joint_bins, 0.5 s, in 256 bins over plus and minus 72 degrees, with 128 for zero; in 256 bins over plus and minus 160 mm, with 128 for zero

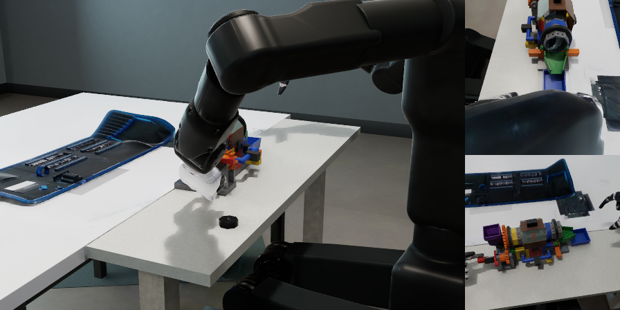R joints -46 -29 11 3 -38 27 71, 508 -176 152, -12 63 -77, 98 17 0, 77, tips -34 72 169, -36 163 177, -33 94 115, -52 95 113, -70 99 108. L joints -63 69 -106 -1 -122 5 -11, 413 226 107, 29 -94 15, 45 0 -89, 81, tips 2 74 166, 4 170 177, 14 99 111, 32 102 111, 50 107 111. Camera -226 1169 466, 50 -81 -30, -85 -53 0

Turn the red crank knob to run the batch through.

128 128 128 128 128 128 128 242 128 128 128 128 128 128 128 128 128 128 128 128 128 128 128 133 134 127 111 132 118 136 255 128 128 128 128 128 128 128 128 128 128 128 128 128 128 128
